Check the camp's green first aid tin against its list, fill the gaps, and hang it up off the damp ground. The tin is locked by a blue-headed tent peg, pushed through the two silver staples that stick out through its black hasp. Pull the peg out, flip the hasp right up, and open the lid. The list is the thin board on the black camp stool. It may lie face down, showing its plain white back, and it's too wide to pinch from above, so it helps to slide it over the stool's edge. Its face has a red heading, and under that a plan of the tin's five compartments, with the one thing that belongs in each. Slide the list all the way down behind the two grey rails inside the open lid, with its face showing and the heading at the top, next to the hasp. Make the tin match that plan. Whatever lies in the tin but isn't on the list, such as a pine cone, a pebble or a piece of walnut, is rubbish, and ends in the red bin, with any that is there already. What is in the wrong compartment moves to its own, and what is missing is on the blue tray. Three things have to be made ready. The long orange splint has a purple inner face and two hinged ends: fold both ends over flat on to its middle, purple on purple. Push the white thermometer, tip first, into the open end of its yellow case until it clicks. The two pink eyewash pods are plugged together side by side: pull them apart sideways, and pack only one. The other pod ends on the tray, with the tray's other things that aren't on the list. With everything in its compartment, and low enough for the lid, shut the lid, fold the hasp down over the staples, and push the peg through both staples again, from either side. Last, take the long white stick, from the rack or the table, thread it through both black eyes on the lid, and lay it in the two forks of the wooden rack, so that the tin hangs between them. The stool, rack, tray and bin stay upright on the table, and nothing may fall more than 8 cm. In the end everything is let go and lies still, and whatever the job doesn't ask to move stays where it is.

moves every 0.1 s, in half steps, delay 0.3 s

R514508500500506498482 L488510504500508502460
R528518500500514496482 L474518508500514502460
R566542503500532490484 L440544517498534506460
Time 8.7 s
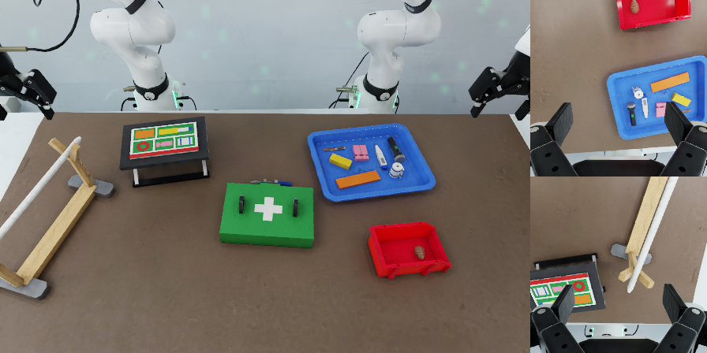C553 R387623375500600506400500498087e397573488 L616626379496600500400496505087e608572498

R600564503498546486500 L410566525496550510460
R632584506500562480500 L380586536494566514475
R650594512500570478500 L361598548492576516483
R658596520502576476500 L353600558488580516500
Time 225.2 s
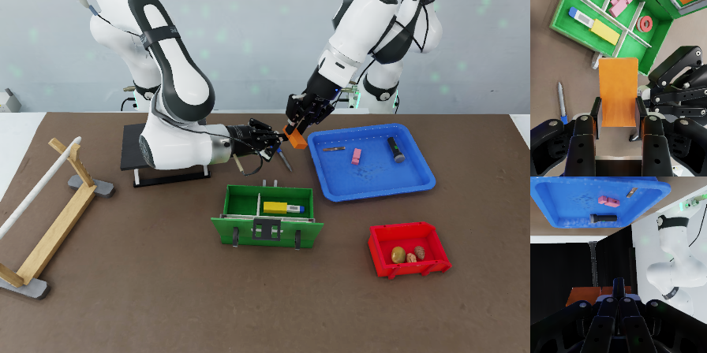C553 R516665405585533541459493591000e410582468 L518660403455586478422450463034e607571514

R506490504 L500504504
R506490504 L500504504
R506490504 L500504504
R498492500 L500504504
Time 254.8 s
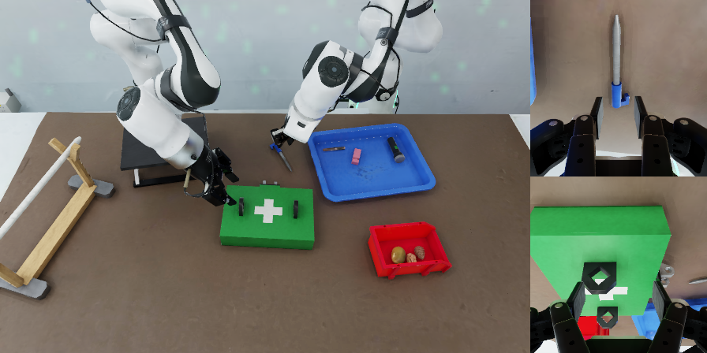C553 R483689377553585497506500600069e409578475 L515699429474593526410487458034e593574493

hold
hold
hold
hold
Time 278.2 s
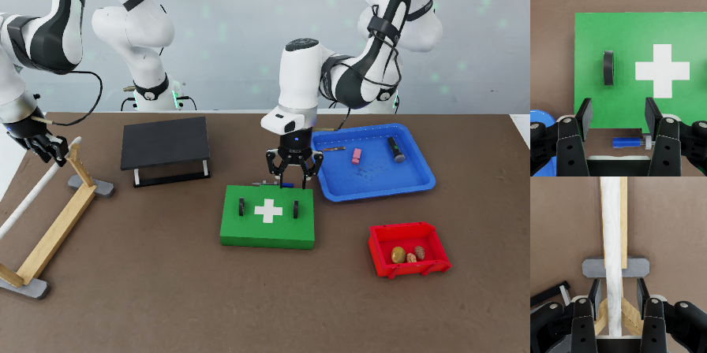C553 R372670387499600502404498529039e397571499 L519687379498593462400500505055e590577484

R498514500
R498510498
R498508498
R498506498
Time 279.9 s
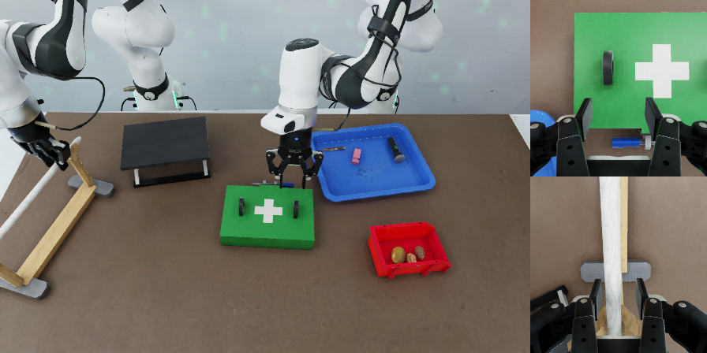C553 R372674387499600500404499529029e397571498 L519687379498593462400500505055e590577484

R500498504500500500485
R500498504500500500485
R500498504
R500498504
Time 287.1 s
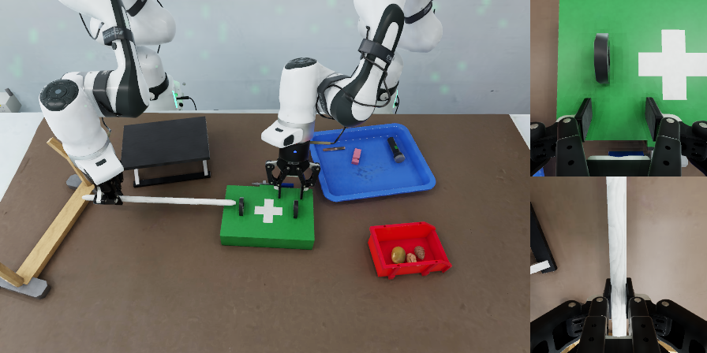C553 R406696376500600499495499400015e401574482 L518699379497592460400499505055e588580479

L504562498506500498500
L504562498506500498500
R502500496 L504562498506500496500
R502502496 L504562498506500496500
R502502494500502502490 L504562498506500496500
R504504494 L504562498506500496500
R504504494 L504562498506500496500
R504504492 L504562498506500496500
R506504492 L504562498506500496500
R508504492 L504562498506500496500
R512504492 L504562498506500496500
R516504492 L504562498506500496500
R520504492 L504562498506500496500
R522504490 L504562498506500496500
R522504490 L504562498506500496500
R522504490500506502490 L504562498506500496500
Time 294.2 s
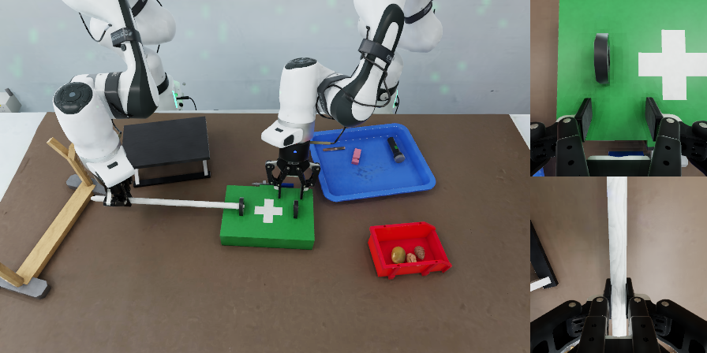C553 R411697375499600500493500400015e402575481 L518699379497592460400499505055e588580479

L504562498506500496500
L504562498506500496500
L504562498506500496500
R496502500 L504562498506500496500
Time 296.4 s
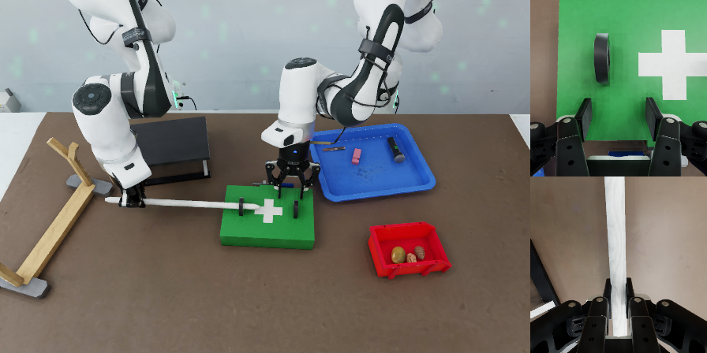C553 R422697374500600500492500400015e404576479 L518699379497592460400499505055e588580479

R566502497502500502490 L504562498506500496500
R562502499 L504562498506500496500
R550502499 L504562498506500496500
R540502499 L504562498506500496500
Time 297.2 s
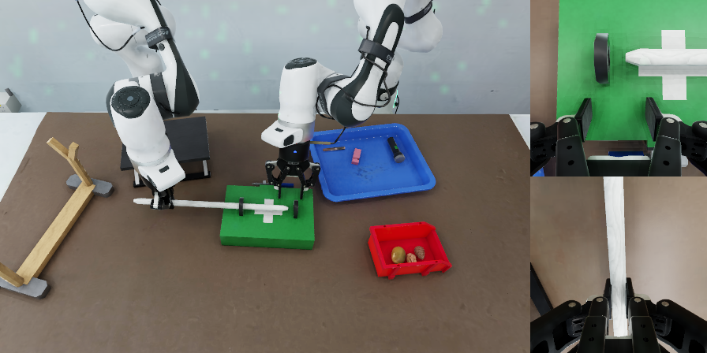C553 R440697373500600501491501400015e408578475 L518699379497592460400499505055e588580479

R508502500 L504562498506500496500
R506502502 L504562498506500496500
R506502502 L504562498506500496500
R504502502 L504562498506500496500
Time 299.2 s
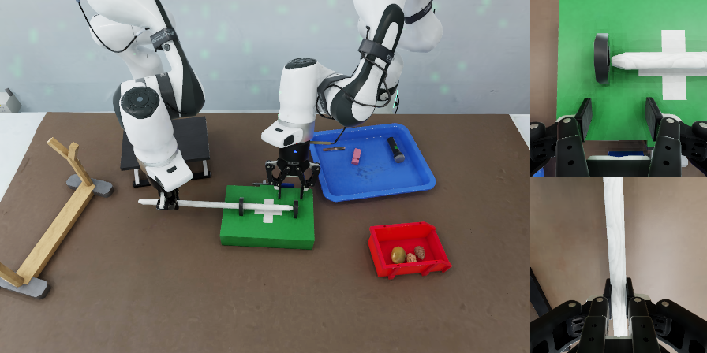C553 R443697373499600501492500400015e409578475 L518699379497592460400499505055e588580479

R560498497 L504562498506500496500
R570500499 L504562498506500496500
R576500499 L504562498506500496500
R578500499 L504562498506500496500
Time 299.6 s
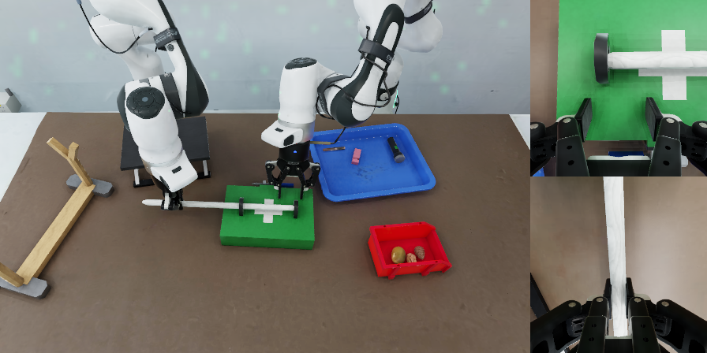C553 R446697373499600500492500400015e410579474 L518699379497592460400499505055e588580479

R576500499 L504562498506500496500
R574500499 L504562498506500496500
R572500499 L504562498506500496500
R570500499 L504562498506500496500
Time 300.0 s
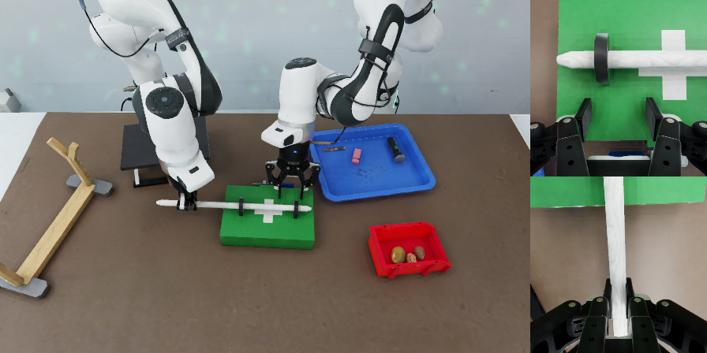C553 R455697372500600500492500400015e412580472 L518699379497592460400499505055e588580479

R568498499 L504562498506500496500
R566498499 L504562498506500496500
R562498499 L504562498506500496500
R556498499 L504562498506500496500
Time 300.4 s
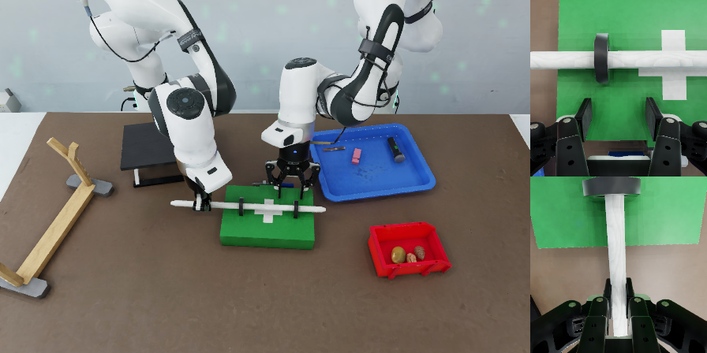C553 R465697372500600500492500400015e415582470 L518699379497592460400499505055e588580479

R546498501 L504562498506500496500
R538498500 L504562498506500496500
R528498500 L504562498506500496500
R522498502 L504562498506500496500
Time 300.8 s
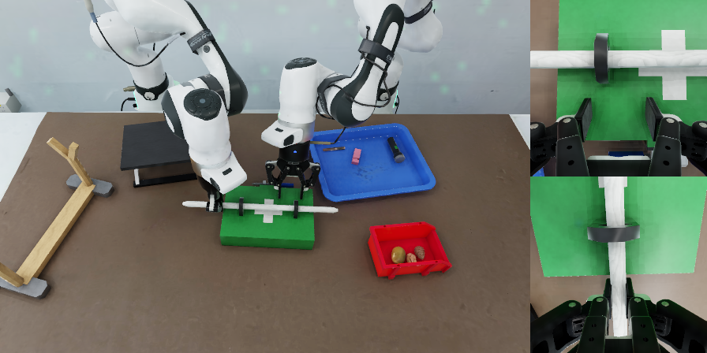C553 R472697372499600500492500400015e418583468 L518699379497592460400499505055e588580479

R518500502 L504562498506500496500
R516500502 L504562498506500496500
R516500502 L504562498506500496500
R516500502 L504562498506500496500
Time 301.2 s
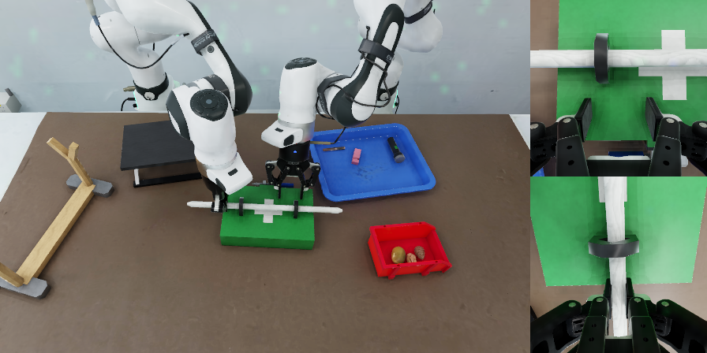C553 R474697371499600500492500400015e419584467 L518699379497592460400499505055e588580479

R514500502 L504562498506500496500
R508500502 L504562498506500496500
L504562498506500496500
R496498500 L504562498506500496500
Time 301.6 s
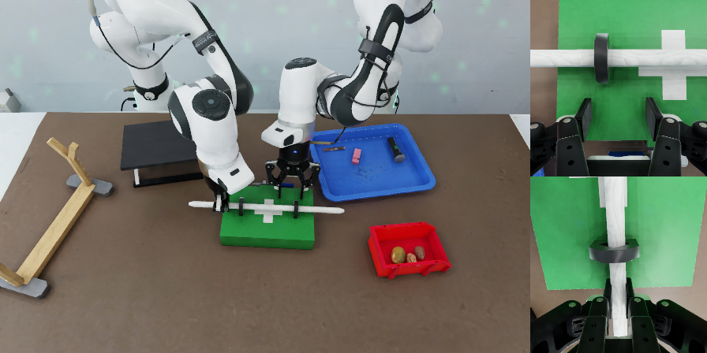C553 R476697372500600500492500400015e419584466 L518699379497592460400499505055e588580479

R494496500 L504562498506500496500
R496498502 L504562498506500496500
L504562498506500496500
L504562498506500496500
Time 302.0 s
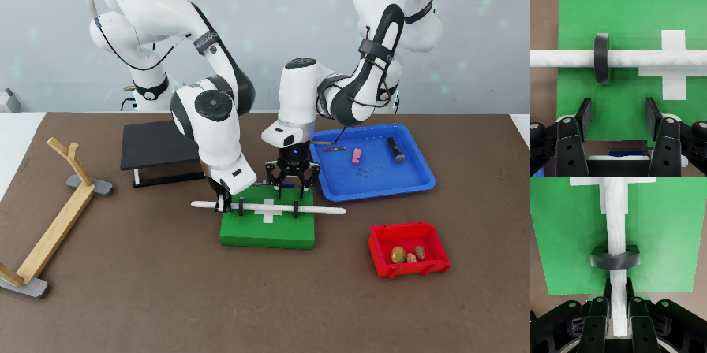C553 R476697372500600501492501400015e419585466 L518699379497592460400499505055e588580479

L504562498506500496500
L504562498506500496500
L504562498506500496500
L504562498506500496500
L504562498506500496500
L504562498506500496500
L504562498506500496500
L504562498506500496500
L504562498506500496500
L504562498506500496500
L504562498506500496500
L504552498506500498500
L502542498
R498498502500502500540 L502512500504500498500
R498498502500502500540 L502484500
R498492500500502500540 L506448502
R500484500500502500535 L510412506502502500500
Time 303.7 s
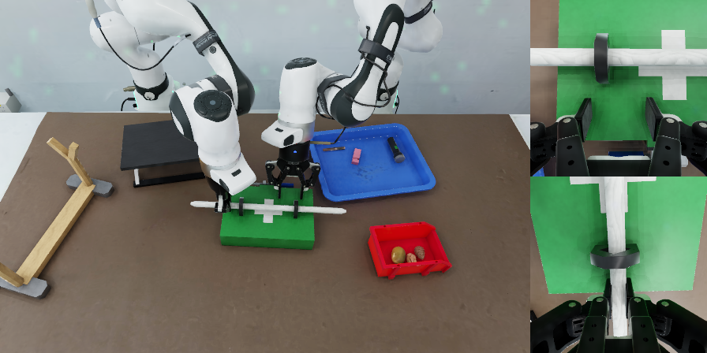C553 R476697372500600501491501400015e419585466 L518699379497592460400499505055e588580479

R522476500500500500522 L534378514
R542468501500500500509 L558360523502504498500
R588472499500498500500 L592358539506506498500
R628476496498498500500 L615366555510506500500
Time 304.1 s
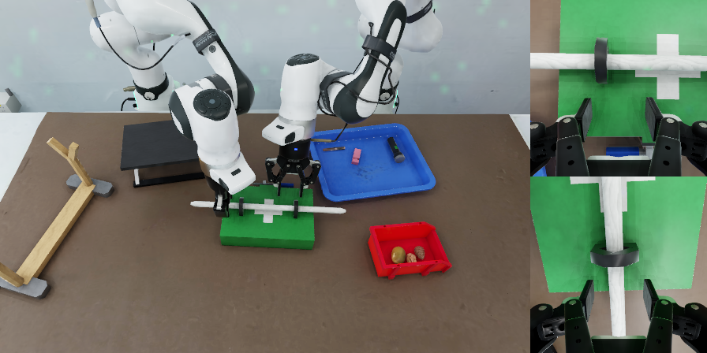C553 R476696372500600500491500400057e419585466 L518694379495592462400496504055e590579482

R642494490498498502500 L631374566512506502500
R644516484500498502500 L637378570512506502500
R610540477 L637382574514508504500
R578554473 L633384576514510506500
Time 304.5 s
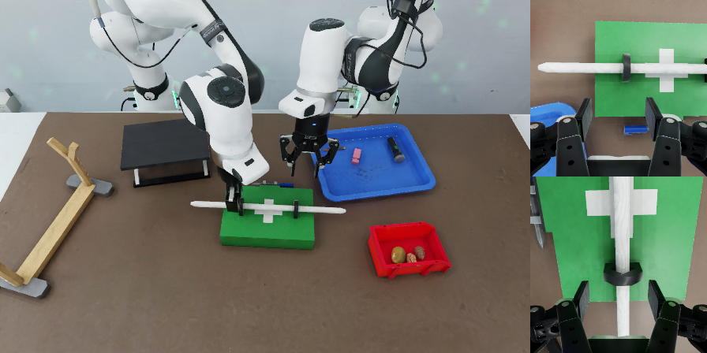C553 R486691373500600499494499400061e421585467 L528674382493593464400494505055e597574496

R544552473 L633394578516510508500
R526542476 L633404578518510510500
R520526482 L625420576518512510500
R520516484 L615432571518512512500
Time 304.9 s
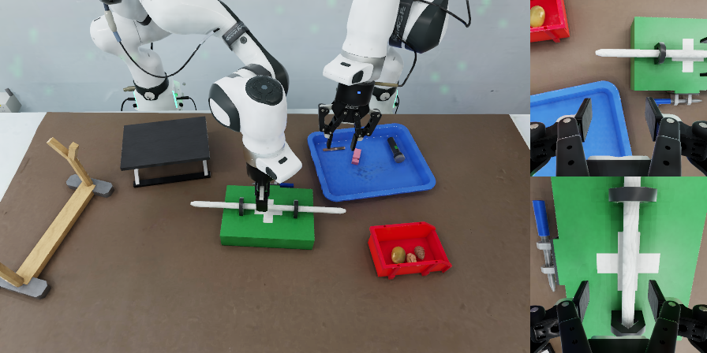C553 R500693373500600498496498400061e427590463 L548656389491595470400492506055e607572514

R518510486 L585452559514512510500
R518510486 L557464547512510508500
R518512486 L526480532508510506500
R518512486 L504488524506508504500
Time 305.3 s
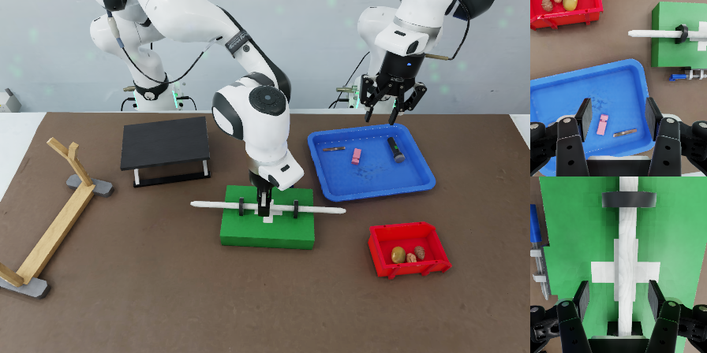C553 R501696372499600499496499400061e428592461 L569644398486597478401487507055e614573526

R516512488 L494492516504508504500
R514512492 L494494514502508504500
R510508496 L494492514502508504500
R504502500 L494492514502508504500
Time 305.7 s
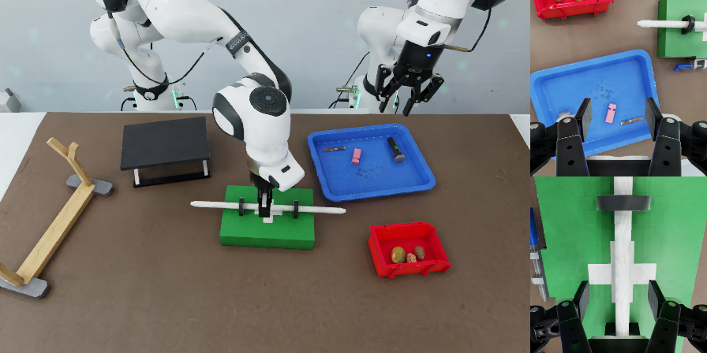C553 R501696371500600499495499400061e429593460 L575642401484597481401486507055e617574530

L496492512502506504500
R496494504 L498492510
R496494504 L500492506
R496496504 L498496504
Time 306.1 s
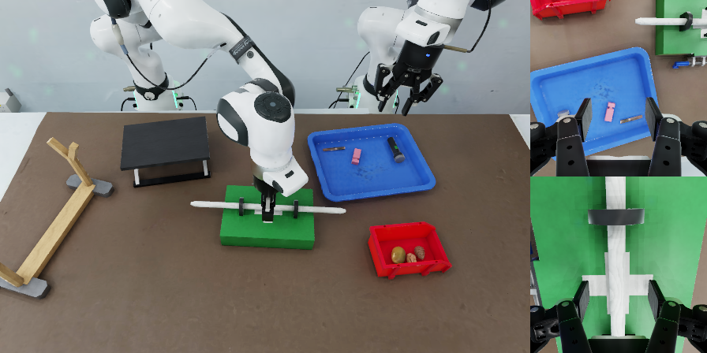C553 R503698370500600499494499400061e430595459 L574642402483597482402485509055e617575530

R496496504 L496498502
R496496504 L496500500
R496496504 L496502500
R496496504
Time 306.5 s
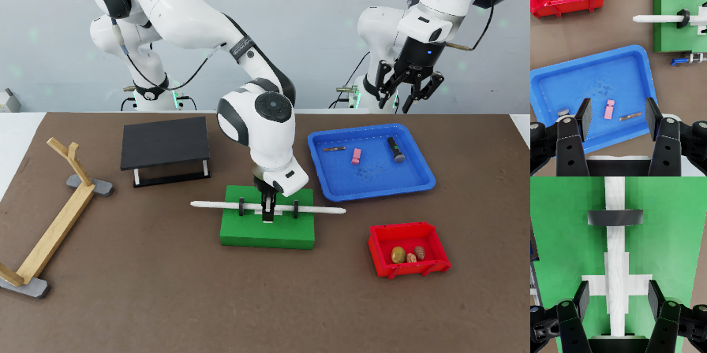C553 R503698370500600499494499400061e430595458 L574641403482597482402484510055e618575531

R496496504
R496496504
R496498504
R496500504
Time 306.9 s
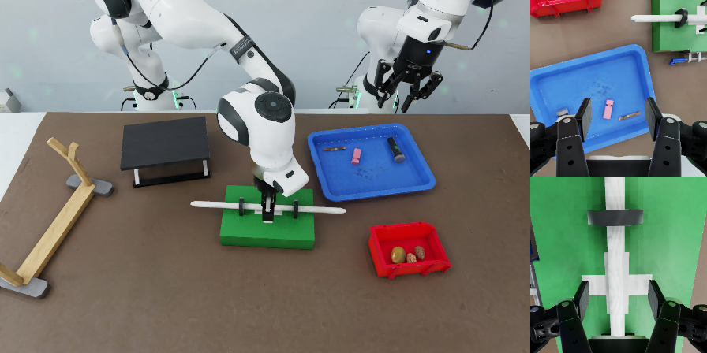C553 R503698370500600499494499400061e430595459 L574640403482597482402483511055e618575531

R496500504
R496502504
R498502502
hold
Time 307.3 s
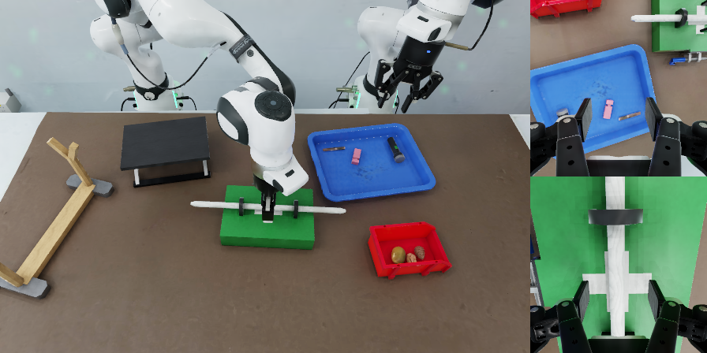C553 R503697370499600499494499400061e430595459 L574640403482597482402483511055e618575531

hold
hold
hold
R500500498500500498460
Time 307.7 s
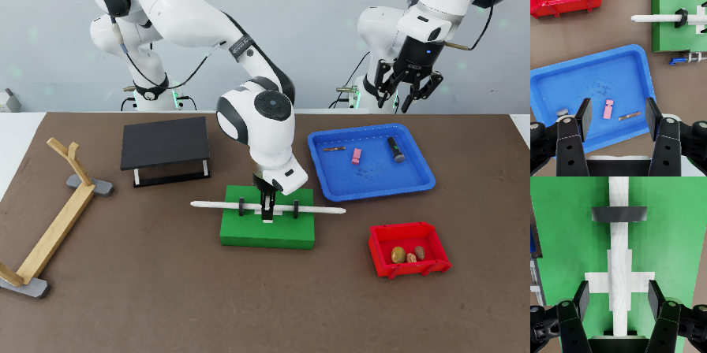C553 R503698371499600499494499400061e430594459 L574641403482597482402483511055e618575531

R500500498500500498460
R500500498500500498460
R500500498500500498460
R502500498500500498473
R502500500500498498481
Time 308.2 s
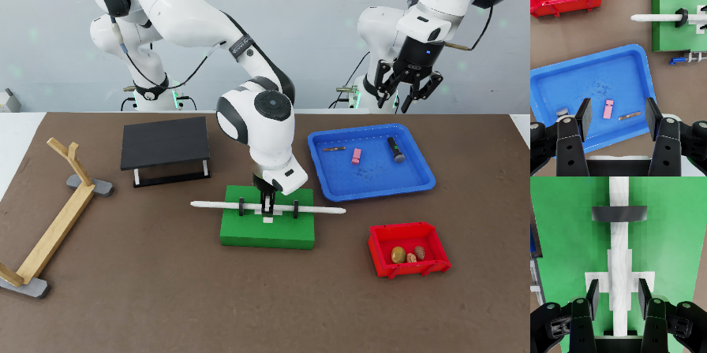C553 R503697371499600499494499400034e430594459 L574641403482597482402483511055e618575531

R502500500500498500485
R502500502500498500485
R502500502500498500485
hold
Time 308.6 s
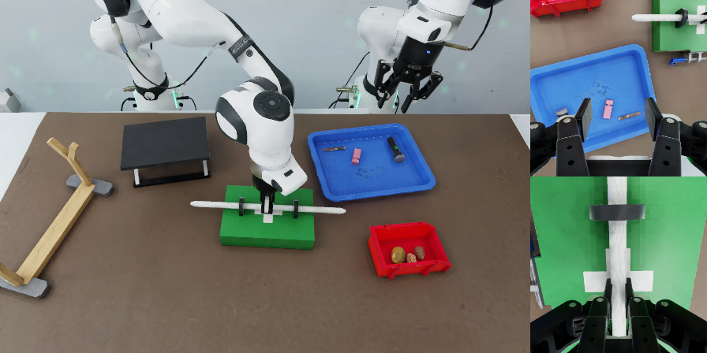C553 R503698371499600499494499400014e430594459 L574641403482597482402483510055e618575531

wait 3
R502496500
R502492500
R500478500
R500468500
R498450500
R498434500
R498406500
R498376498
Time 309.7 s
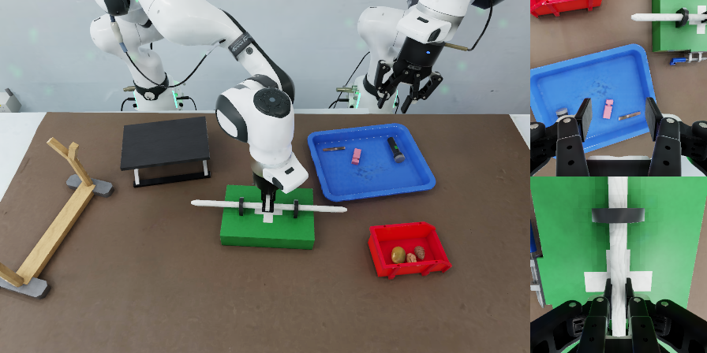C553 R503696371500600499495499400014e429594460 L574641403482597483402483510055e618575531

R492348492498506498490
R484330488498510496490
R462324488498518496490
R444326489498528494490
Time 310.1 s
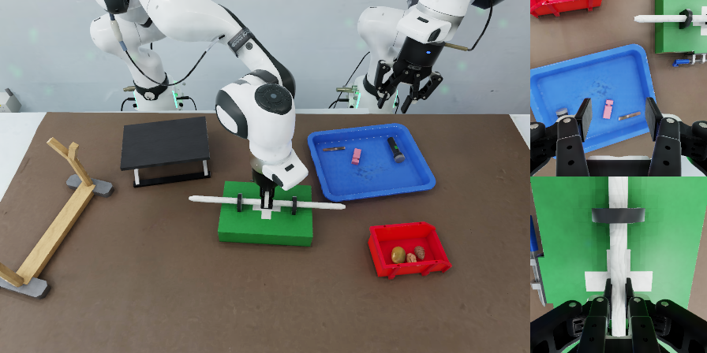C553 R502692372498600500495500400014e429592461 L574641403482597483402483510055e618575531

R424334491500538494490
R410344491500546494490
R398354493500552494490
R392362495498556494490
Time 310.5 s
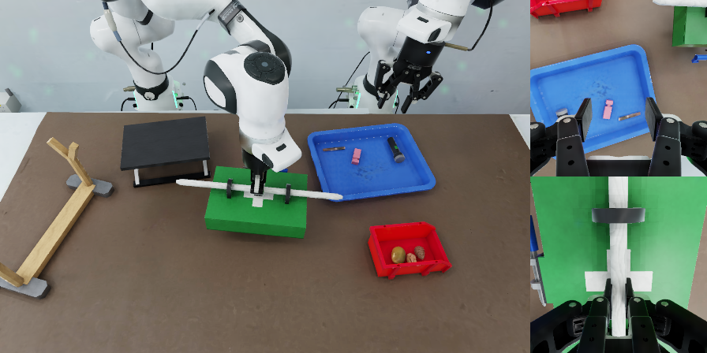C553 R495675370497600499489499401014e425588465 L574641403482597482402483510055e618575531

R386372497498560494490
R384378501498562494490
R380388502498564492490
R378396502498566492490
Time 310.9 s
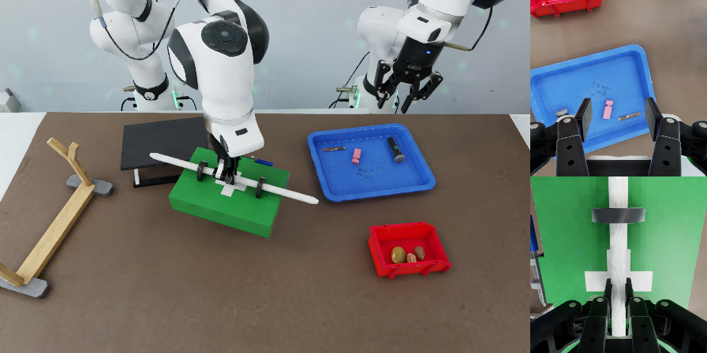C553 R479660368496600500467499406014e419583470 L574641403482597482402483510055e618575531

R376402502496568492490
R374406502496568492490
R376410502496568492490
R376412500496568492490
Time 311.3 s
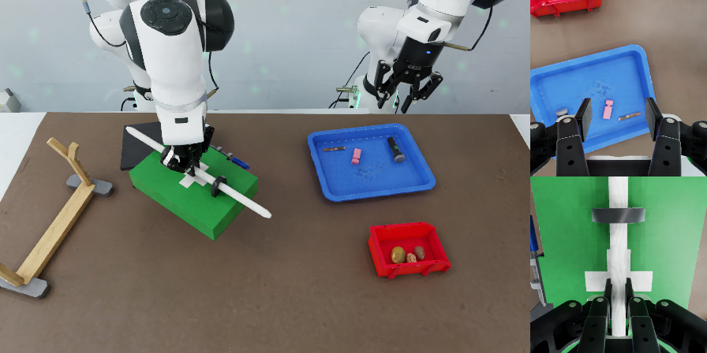C553 R459651367496600501440498420014e413579475 L574641403482597482402483510055e618575531

R376416500496568492490
R376420498494568492490
R376426496494568492490
R376430496494568492490
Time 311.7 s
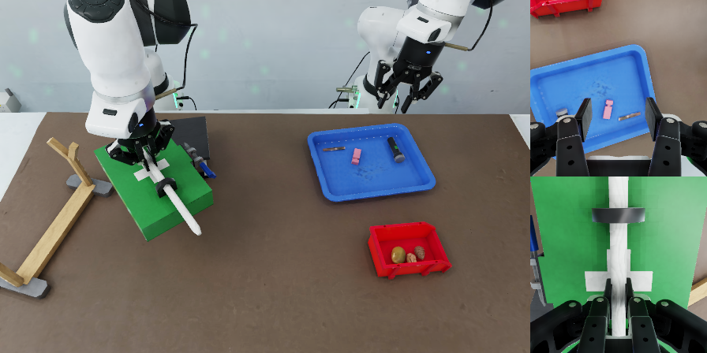C553 R438646366495600502418497443014e407576479 L574641403482597482402483510055e618575531

R376434496494568492490
R376436494494568492490
R376436494494566494490
R376438492494562494490
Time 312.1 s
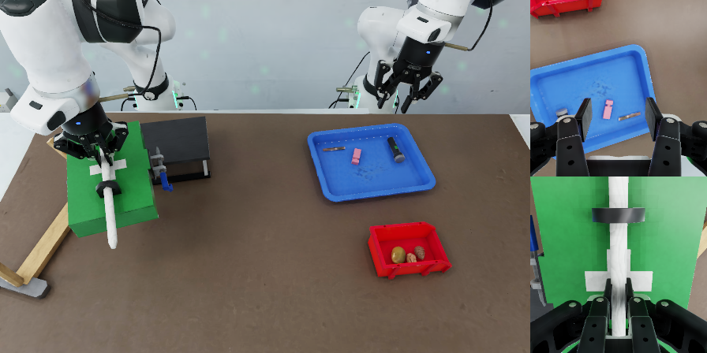C553 R416643365495600503404496472014e403575481 L574641403482597482402483510055e618575531

R378438490492556494490
R378438486492550494490
R384444483492542494490
R388452477492536494490
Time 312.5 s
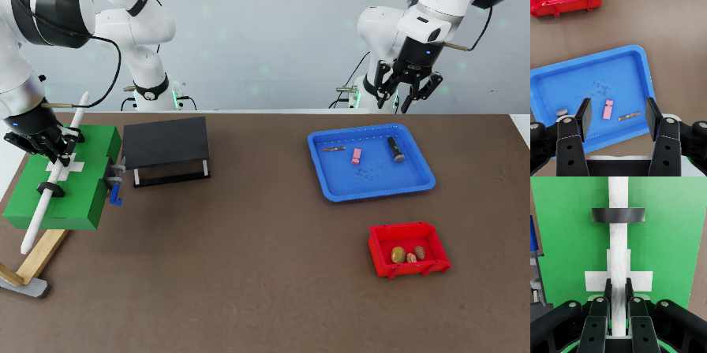C553 R395642364496600504400496502014e399575481 L574641403482597482402483510055e618575531

R406466471492528494490
R420480465492520496490
R447498459492514496490
R465512458492508496490
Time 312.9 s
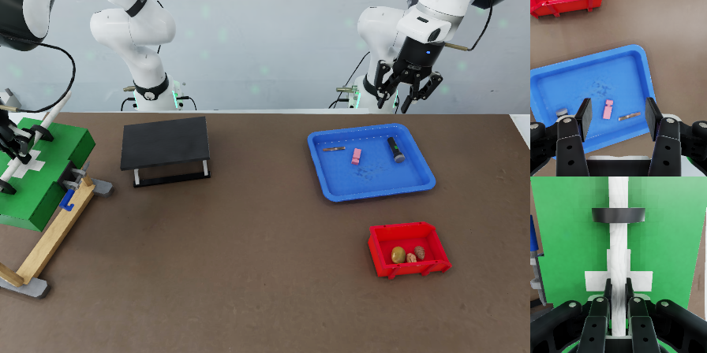C553 R374642366497600504402496521014e396575481 L574641403482597482402483510055e618575531

R485524460490504496490
R496532466490500496490
R502530472490500496490
R504524476490500496490
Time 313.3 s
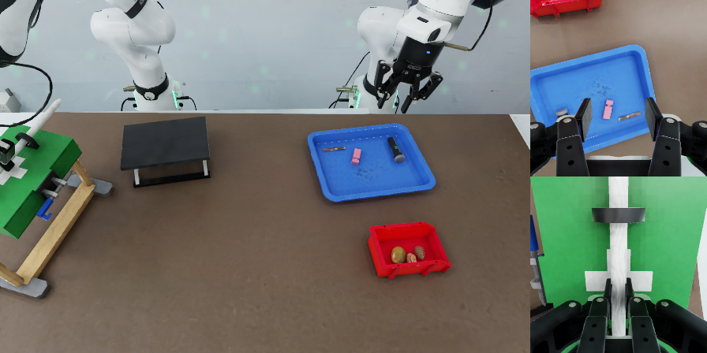C553 R364649365497600505404496528014e394576478 L574641403482597482402483510055e618575531

R506504476490500496490
R506488474490500496490
R506468472490500496490
R506454470490500496490
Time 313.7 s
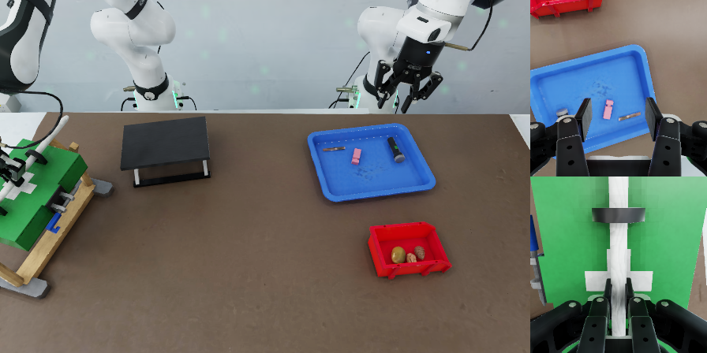C553 R364662365497600506404496527014e394577476 L574641403482597482402483510055e618575531

R506448470488500496490
R506446470488500496490
R506446470488500496490
R506448472490500496490
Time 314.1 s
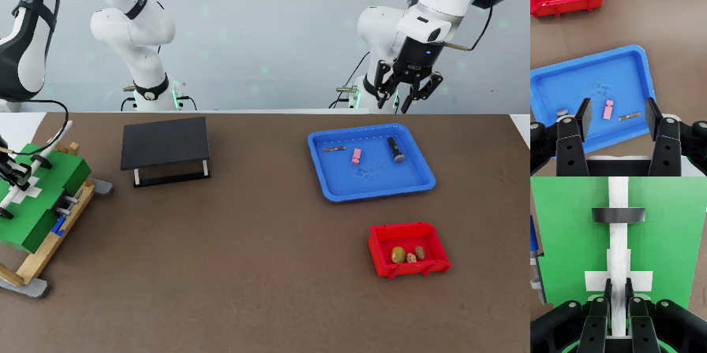C553 R364665365497600506404496527014e394577476 L574641403482597482402483510055e618575531

R504450476492500496490
R500458482494500498490
R500472494
R500488504
